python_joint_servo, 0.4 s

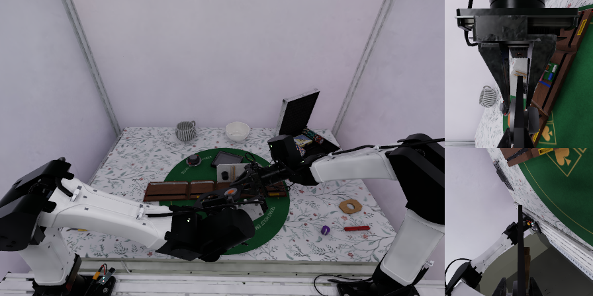R joints 39 101 56 8 -56 87, 242 -26 149, -17 93 -34, -41 -38 -83, 21. L joints -85 105 68 -9 -62 20, 190 -9 166, 91 -24 -33, -40 -38 -83, 10. Camera -167 -1 655, 76 2 -65, 2 -100 0
right.servo_j([0.678, 1.761, 0.983, 0.144, -0.976, 1.515])
right.gripper.move(0.021)
left.servo_j([-1.476, 1.829, 1.184, -0.149, -1.075, 0.348])
left.gripper.move(0.010)

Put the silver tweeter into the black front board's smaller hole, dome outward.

right.servo_j([0.677, 1.760, 0.982, 0.141, -0.970, 1.515])
right.gripper.move(0.022)
left.servo_j([-1.476, 1.830, 1.184, -0.149, -1.072, 0.348])
left.gripper.move(0.000)
